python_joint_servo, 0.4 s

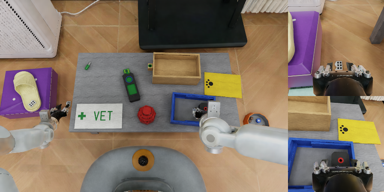R joints 15 28 -93 123 113 3 66, 414 -280 312, 52 -19 -83, -13 -98 15, 66. L joints 8 -46 112 -55 -127 -30 2, 513 459 66, 71 1 -70, 1 -100 1, 42. Camera 155 -4 1198, 34 0 -94, -1 -100 0
right.servo_j([0.266, 0.492, -1.622, 2.149, 1.976, 0.050, 1.146])
right.gripper.move(0.066)
left.servo_j([0.145, -0.811, 1.956, -0.964, -2.209, -0.523, 0.031])
left.gripper.move(0.042)

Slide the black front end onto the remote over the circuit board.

right.servo_j([0.235, 0.412, -1.645, 2.163, 1.883, 0.118, 1.011])
